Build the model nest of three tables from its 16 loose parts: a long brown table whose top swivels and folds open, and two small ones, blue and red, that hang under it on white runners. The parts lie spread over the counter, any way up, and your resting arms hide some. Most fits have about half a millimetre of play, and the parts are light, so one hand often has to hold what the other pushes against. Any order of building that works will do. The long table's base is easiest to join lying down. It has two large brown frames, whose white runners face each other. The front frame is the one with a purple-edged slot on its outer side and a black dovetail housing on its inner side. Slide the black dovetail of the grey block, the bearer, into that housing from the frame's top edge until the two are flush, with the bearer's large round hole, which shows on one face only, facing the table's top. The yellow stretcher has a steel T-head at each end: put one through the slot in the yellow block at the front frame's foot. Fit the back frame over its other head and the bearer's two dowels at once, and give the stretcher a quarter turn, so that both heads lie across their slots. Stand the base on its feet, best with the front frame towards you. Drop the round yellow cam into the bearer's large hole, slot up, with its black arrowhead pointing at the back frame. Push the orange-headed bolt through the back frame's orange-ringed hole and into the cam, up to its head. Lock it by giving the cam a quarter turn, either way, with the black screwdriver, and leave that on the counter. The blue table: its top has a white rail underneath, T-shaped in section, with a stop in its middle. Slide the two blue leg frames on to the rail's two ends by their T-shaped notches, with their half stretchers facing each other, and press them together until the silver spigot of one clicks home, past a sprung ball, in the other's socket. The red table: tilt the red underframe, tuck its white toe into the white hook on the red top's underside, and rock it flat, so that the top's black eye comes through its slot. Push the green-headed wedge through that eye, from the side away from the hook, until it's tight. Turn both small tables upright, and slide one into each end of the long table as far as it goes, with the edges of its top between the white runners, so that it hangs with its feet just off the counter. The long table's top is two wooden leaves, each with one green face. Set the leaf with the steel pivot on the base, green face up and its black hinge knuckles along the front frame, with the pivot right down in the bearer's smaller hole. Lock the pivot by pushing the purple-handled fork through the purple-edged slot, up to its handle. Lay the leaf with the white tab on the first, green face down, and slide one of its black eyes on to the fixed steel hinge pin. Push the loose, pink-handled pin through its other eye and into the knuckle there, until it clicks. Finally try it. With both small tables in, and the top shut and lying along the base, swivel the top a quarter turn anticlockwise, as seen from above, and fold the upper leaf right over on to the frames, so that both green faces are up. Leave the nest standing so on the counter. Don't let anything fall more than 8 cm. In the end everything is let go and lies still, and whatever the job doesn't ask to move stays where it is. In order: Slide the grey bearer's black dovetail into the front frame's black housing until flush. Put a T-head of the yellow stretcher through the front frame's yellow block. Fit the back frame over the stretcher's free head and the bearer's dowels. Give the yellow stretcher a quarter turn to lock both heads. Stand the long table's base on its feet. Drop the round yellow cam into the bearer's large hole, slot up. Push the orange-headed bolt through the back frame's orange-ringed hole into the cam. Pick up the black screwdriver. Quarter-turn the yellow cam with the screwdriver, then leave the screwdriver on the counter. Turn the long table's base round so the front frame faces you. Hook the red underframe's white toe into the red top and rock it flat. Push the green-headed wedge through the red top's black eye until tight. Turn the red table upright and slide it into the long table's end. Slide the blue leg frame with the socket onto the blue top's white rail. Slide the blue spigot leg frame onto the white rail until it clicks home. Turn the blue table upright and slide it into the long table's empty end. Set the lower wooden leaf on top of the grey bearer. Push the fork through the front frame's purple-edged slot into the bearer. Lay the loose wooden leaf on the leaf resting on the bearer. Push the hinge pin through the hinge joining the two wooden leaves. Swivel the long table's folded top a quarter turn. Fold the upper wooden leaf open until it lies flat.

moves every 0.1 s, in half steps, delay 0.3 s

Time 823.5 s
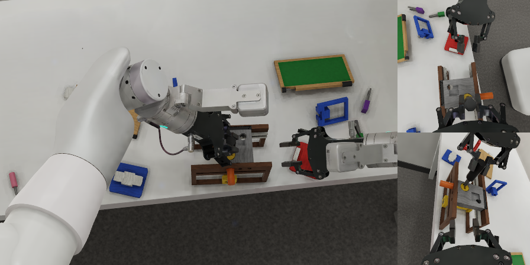C567 R545733334415551515489457590027e631664258 L522725337558582500499501400017e459644267

hold
hold
hold
hold
hold
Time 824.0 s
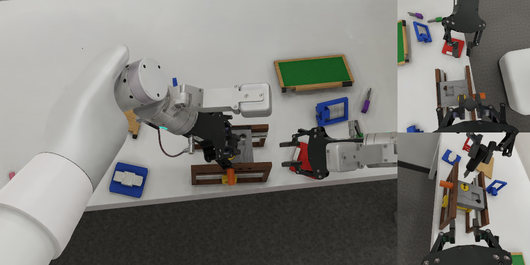C567 R545733334415551515489457590027e631664258 L522719334558582500499501400017e454638266

hold
L476512500513504507490
L452524498527508514490
L436528493531510517490
L439526491529510516490
L441528491529510518490
L441528491528510520490
L441528489526510522490
L439530489524510524490
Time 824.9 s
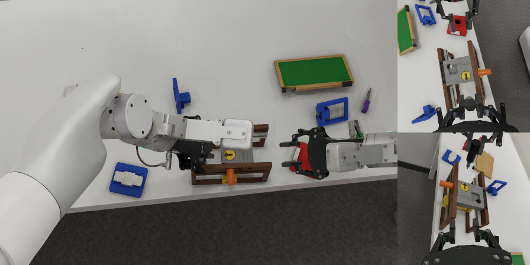C567 R545733334415551515489457590027e631664258 L510724334548586518491525404017e444634261

L441530489524510526490e466504477
L441530491524510526490e464512477
L447528490520510524490
L443532489520510526490
L441530491520510528490
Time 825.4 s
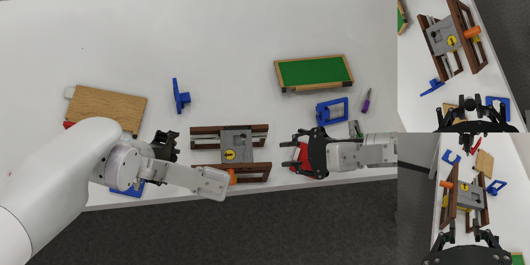C567 R545733334415551515489457590027e631664258 L494731334531588537474545414017e435631256

L439532489518510530490e477520484
L441530491516510531490e477528484
L443534487514506529490
L445532487514508531490
L441536485511508533490
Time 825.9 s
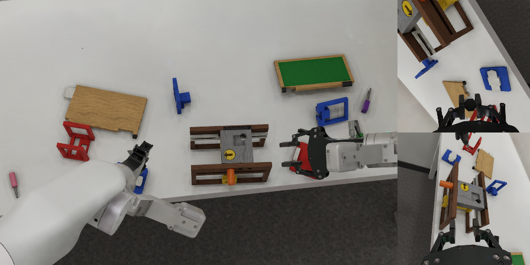C567 R545733334415551515489457590027e631664258 L479738333513585552454551428017e431632252

L445534487509508535490e494532498
L445534487507508535490e492540495
L443536485505504533490
L441536487505506537490
L443534489505506537490e511532509
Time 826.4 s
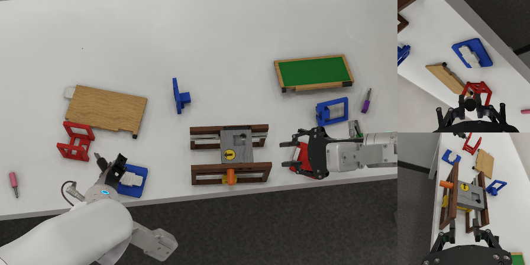C567 R545733334415551515489457590027e631664258 L464744332492578562434543438017e430637252

L441534489503506536490e508540505
L465526489500502520490
L471522492498500520490
L464520495500502524490
L466522493500502524490e500536496
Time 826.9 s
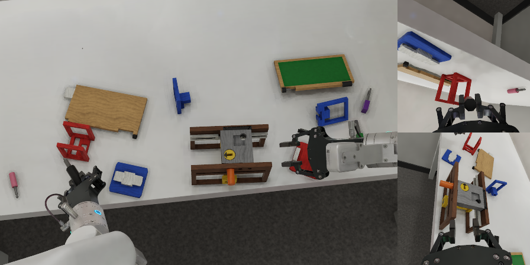C567 R545733334415551515489457590027e631664258 L449751330472569567422524443017e431644253

L479516492499502514490e487536485
L483516491497498508490
L478512494499498512490
L484512497499502512490e497524492
L486512495497502510490e489528485
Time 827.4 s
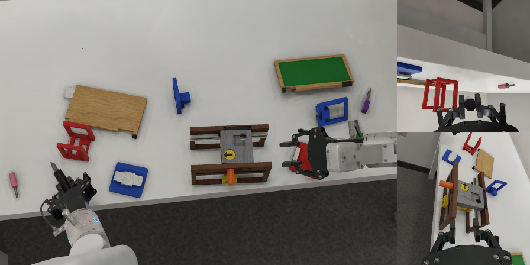C567 R545733334415551515489457590027e631664258 L442755329462563568418512444017e432650253

L483512493497498508490
L484510495499498508490
L486510495499500510490
L490510495499502508490e493526487
L496508496e489522485
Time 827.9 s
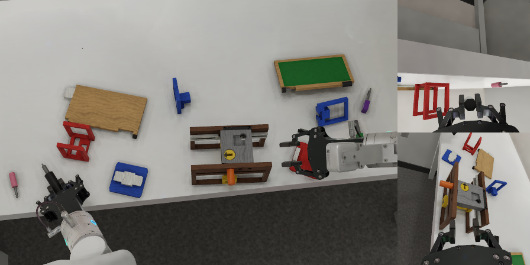C567 R545733334415551515489457590027e631664258 L438756329457560567418504443017e432654252

L495508492
L498504498
hold
L498504498
hold
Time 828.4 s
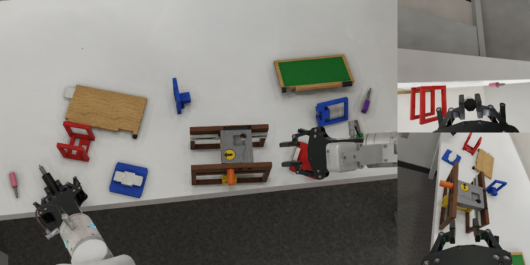C567 R545733334415551515489457590027e631664258 L437757328455558568417501444017e431657251

hold
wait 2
L500506500
L500512500
L504514500
L504512500
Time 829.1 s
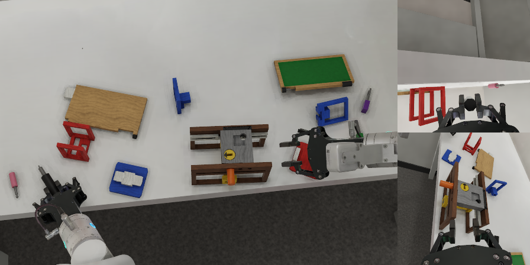C567 R545733334415551515489457590027e631664258 L436758328455558568417501444017e431657251

L502510500e495520490
L502508500e495522488
L496508498
hold
hold
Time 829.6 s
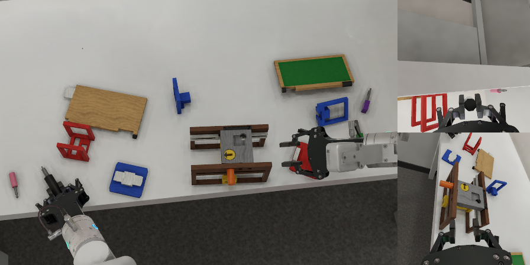C567 R545733334415551515489457590027e631664258 L437761328455558568417501445017e432660250

hold
hold
L500498500500500500514
L500498500500500500513
L500500500500500500510
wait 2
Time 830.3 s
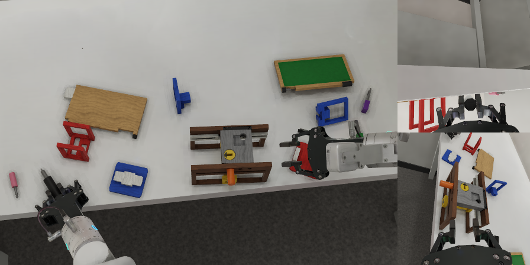C567 R545733334415551515489457590027e631664258 L437761328455558567417501444022e432661249

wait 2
L504494494
L507490489
L518476475
L523466462
L536466477509494489495
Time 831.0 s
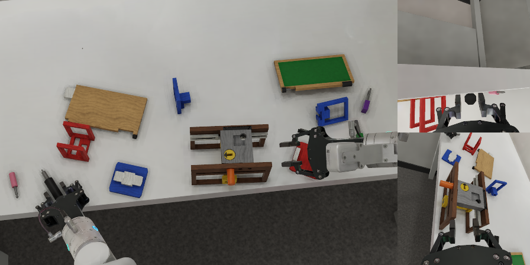C567 R545733334415551515489457590027e631664258 L437761327455558567417501444028e431661249

L543472495520488480495e491512487
L542480501524486474500e491526481
L535494495522486474500
L530498496522488474500
L532498499522488472500
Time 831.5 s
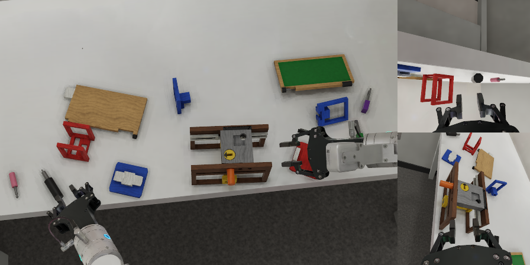C567 R545733334415551515489457590027e631664258 L445753324456555571421514440024e429659247

L526500496522488472500
L526500496522488472500e493550461
L525502494520488472500e494556453
L525504494519488469500
L525504494519488469500
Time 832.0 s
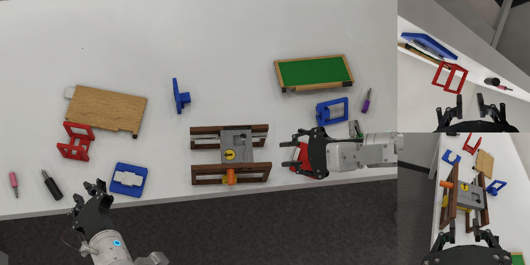C567 R545733334415551515489457590027e631664258 L453750325461549578435546439024e428667242

L525504494521490470500
L527504494521490470500e511564439
L523506494519490469500e517568433
L525510494517490467500
L525510494517490469500
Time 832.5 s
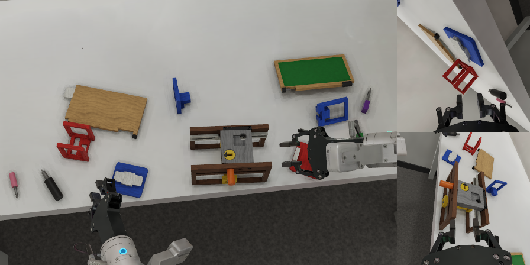C567 R545733334415551515489457590027e631664258 L460749325467542584457573446024e428680231

L517508493509494483500
L515508493507496483500e522536458
L516502499512496479500e528540452
L515508493510494479500
L514508495510494481500
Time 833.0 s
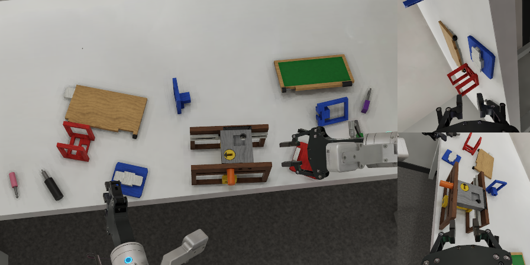C567 R545733334415551515489457590027e631664258 L465749325470537588478587456023e432692219

L516504497510496479500
L516506495510496479500
L510504497507496487500e529524470
L508506497500498494500e520516482
L502506496
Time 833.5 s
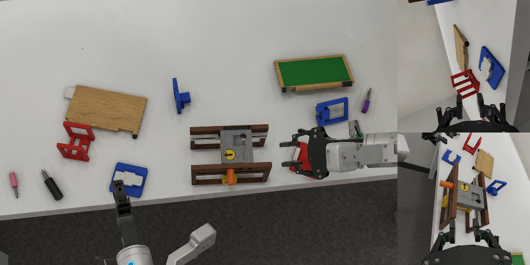C567 R545733334415551515489457590027e631664258 L469748325473532591496594466023e438699210

hold
L504502498
L504502498
L504502498
hold
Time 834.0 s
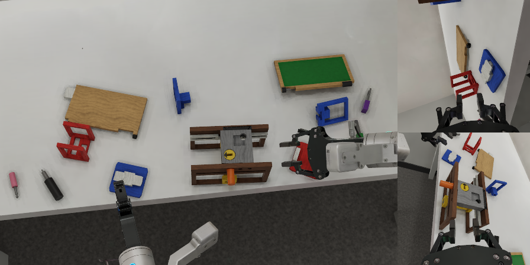C567 R545733334415551515489457590027e631664258 L470749325473532591501594467023e442702206

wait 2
L510500501509498485500
L520500502516496471500
L520506498515494467500
L520504498515494467500
L520504500517494467500
L522504500517496467500
L520506498515496465500
L520504500515496465500
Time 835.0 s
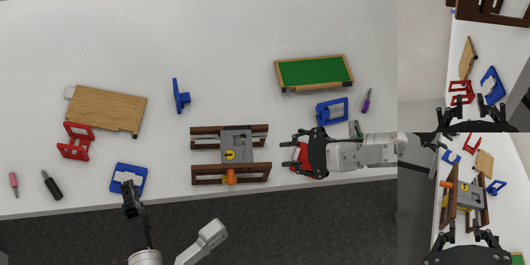C567 R545733334415551515489457590027e631664258 L476748326478525594526595481023e449707200

L520504500515498467500
L520504500515498467500
L520506500513498465500
L522506500513500465500
L520504502515500467500
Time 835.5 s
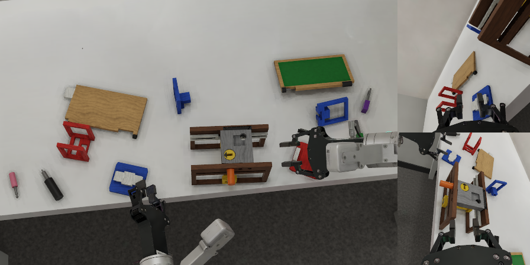C567 R545733334415551515489457590027e631664258 L482748326484517597555583495023e458710196

L520506502513500467500
L522506502513500465500
L522504502513502465500
L524504502513502465500
L522502504513502465500
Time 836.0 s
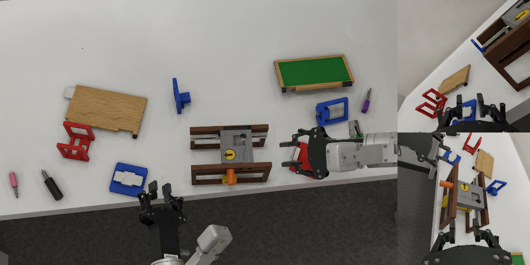C567 R545733334415551515489457590027e631664258 L489749326489508599579561504023e464711196

L524504504511504465500
L524506504511504467500
L526506504511504467500
L526508506511506469500e508500531
L516504505506504480500e496498528
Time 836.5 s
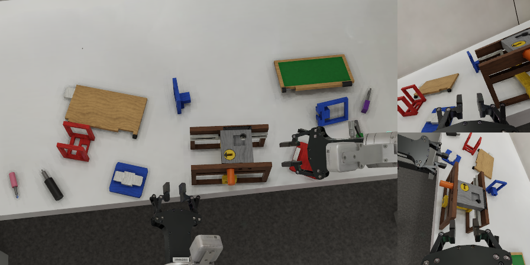C567 R545733334415551515489457590027e631664258 L495750326493500600595532506023e470712198

L516504505503504490500
L512506503505502488500
L516506503503502488500
L516506503503502490500
L516504501503502490500e500498522
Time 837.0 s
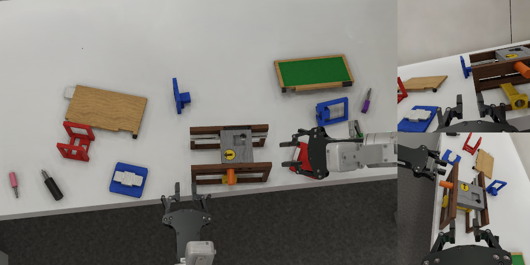C567 R545733334415551515489457590027e631664258 L500751327496494600599511504023e472712203

L516506503503502490500e498496524
L512502503504504494500
L504502502
hold
hold
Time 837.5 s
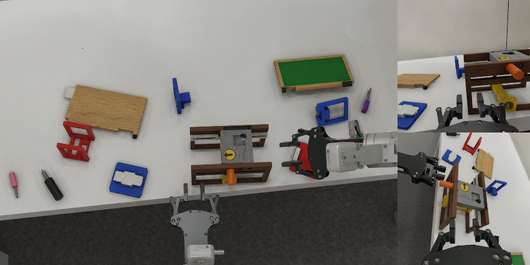C567 R545733334415551515489457590027e631664258 L504753327497492600600501503023e474712207

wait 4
L499500514
L498498526
L498496526
L496496522
L497498518
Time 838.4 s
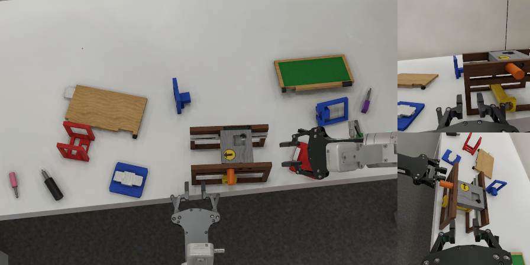C567 R545733334415551515489457590027e631664258 L504753329498491600600500502023e475711209

L497496516e490494521
L495498516e488494521
L499496514
L497498512
L499500510
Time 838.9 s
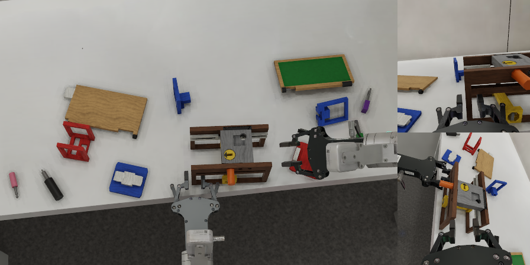C567 R545733334415551515489457590027e631664258 L504753333497491600600500503023e476710214

L500498506500500500477
L498498502500500500477
L498500500500500500488
L496502500500500500493
L496502500500500500493
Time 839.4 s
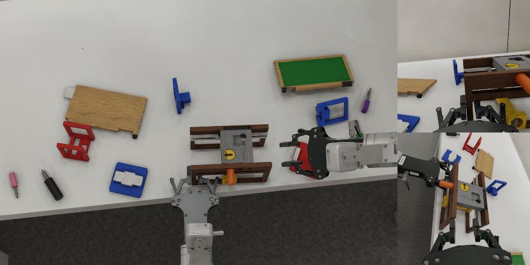C567 R545733334415551515489457590027e631664258 L504752336498491600600500502011e476710217

L498500500500500500492
hold
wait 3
R498498500498498500500 L492472495
R496498500496498498500 L487444489
R494496502 L483440487500500500492
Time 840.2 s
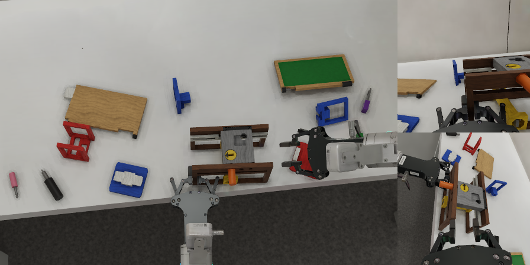C567 R545733334415551515489457590027e631664258 L504752336498491600600500502009e475710216

R494496500498498498500 L483438485498506502492
R494498498496498498500 L479434484498510502492
R494498498 L475428482500512502492
R496500498 L485452489500508500492
R494498498496498498500 L487452487498514502492
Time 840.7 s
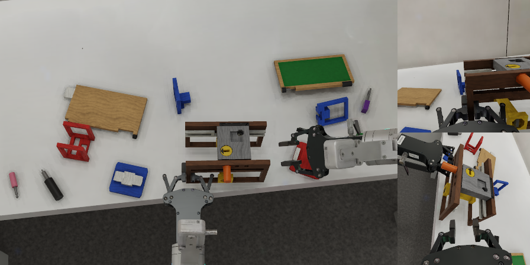C567 R544732334416553513488459590027e631664259 L501740333501494600600502499009e463710208

R494498498494498496500 L487440483494526505492
R494496500 L483452489498518504492
R492496499494496496500 L489458489498520504492
R488496497491494493500 L499460486494532505492
R488492501492496495500 L491456489497534508492
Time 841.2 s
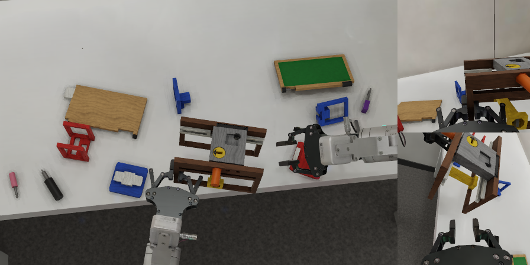C567 R543732334417555511486461591027e630663260 L496726330516497599599504484009e446705201

R492494499494498498500 L497462494497530508492
R494498500494498496500 L502470494497532508492
R494498500494498496500 L504472496500536506492
R492496499494498498500 L504478498500536506492
R494496500494498496500 L506482500500536506492
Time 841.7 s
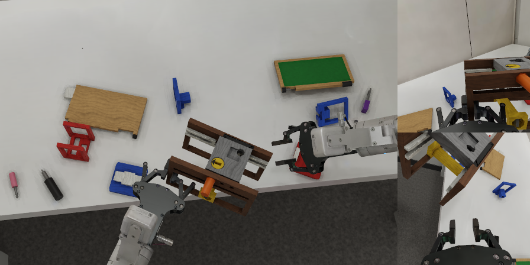C567 R541730334419558505482467593027e627662262 L497719326542504590590507457009e432696201

R492496499493496493500 L510488501502534504492
R488492499491496493500 L510492503502532502492
R488492499492496495500 L516498503502534502492
R492494499494496498500 L522498506504536502492
R494498500494498496500 L527504508504534500492
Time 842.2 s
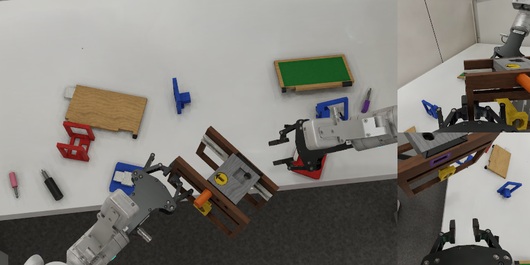C567 R540730333422562500479474594027e625660264 L499716325570508571570510430009e426690208

R494498500494498496500 L527506510504532498492
R492496499494496498500 L539514511504534498492
R494496500494498498500 L547518516504534498492
R494498500 L533508515502520496493
R496498498498498498500 L527508516502508498492
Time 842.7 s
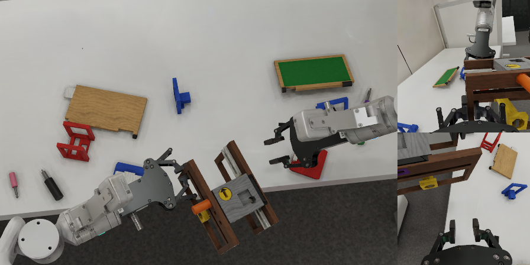C567 R538728333424565495476479595027e621659267 L505718324589508545544512411009e431690221

R496498498496498498500 L527516512502508498492
R496498500 L533514511502508498493
R496498500496498498500 L527508512500506498493
L521508508
R496498500 L517506507502504500493
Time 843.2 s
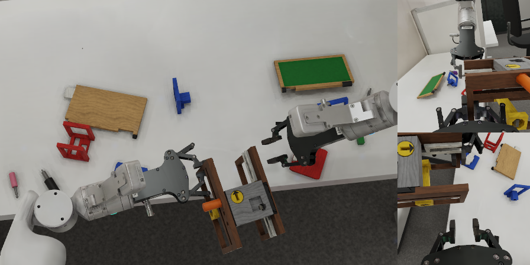C567 R537728333425566492474482595027e619659268 L513723327595506531530514406009e442691234

L518506503
R498500498498500498500e493486507 L518504505500504498493
Re493486507 L516504505e516488525
R498498500498498498500 L515502507502504498493e514486525
R496500498 L510504503
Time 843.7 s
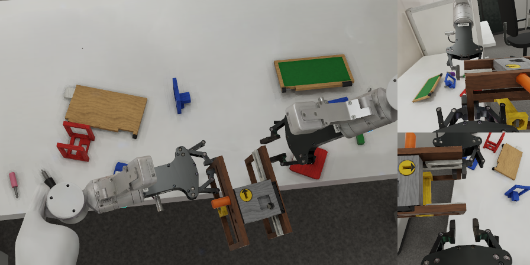C567 R537727333426566491474484595027e618659269 L517725328596506527526514405009e448691240

L508500503
L504496500
L504496500
L504498500
hold
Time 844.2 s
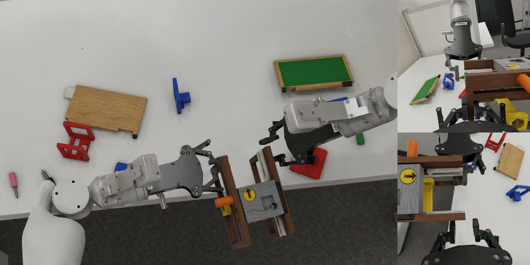C567 R536727333426567490473485595027e617657270 L519726329597505525524514404009e451689243

hold
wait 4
R492510495500500502500
R484520495500500504500
R483524493500502506500
R487518493
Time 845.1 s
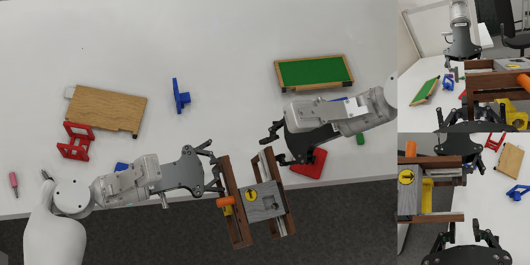C567 R536727333426567490473485595027e617657270 L519726329597505525524515404009e451689243

R488514495
R486510497
R486510497
R490512497
R492512499
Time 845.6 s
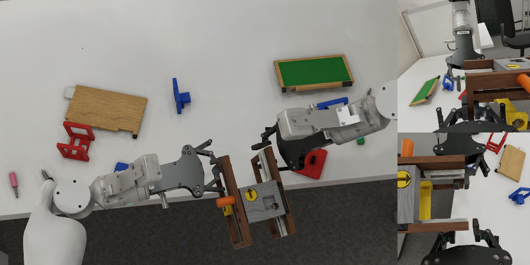C567 R533731332424565490474484595027e615660270 L519726329597505525524515404009e451689243

R492512499
R494508498500500500473
R498506498500500500473
R500504498500500500484
R500504498500500500492
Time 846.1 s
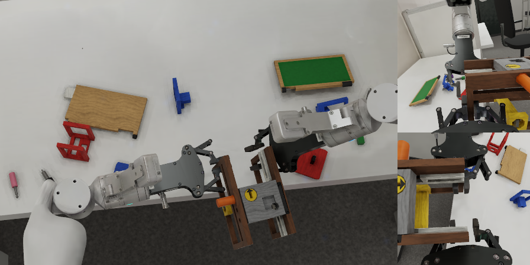C567 R530733332424564490475484595022e613661270 L519726329597505525524515404009e451689243

R500502500500500500492
R500502500500500500492
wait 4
L500500500500500500515
L500500500500500500515
L500500500500500500511
hold
